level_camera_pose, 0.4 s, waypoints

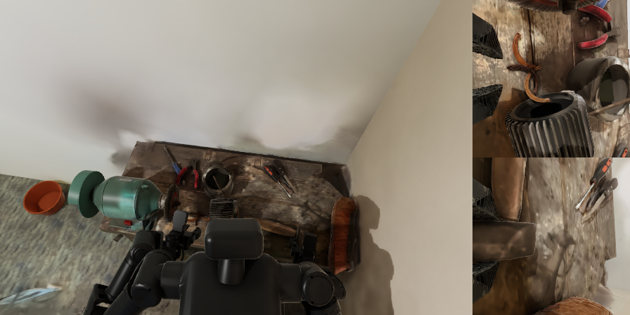R 274 1271 383, 16 69 70, 97 1 -23, 48. L -208 1208 416, 16 79 59, 97 0 -26, 35. Camera 1297, -1 84 54, 100 1 0
R568818346516569570597501477048 L448802354516579559597500474035

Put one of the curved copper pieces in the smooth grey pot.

R568818345517570570597500476065 L448802354516579559597499474034
